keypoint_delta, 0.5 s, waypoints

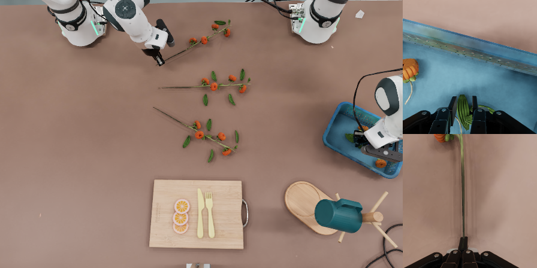R -201 1043 714, 17 98 10, 47 1 -88, 1. L 589 1032 322, 0 100 2, -95 0 30, 25. Camera 1059, -2 94 34, 100 2 0

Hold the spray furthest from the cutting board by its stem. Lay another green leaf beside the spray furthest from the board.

R500500500502500496498500504 L501510495497501497505500494
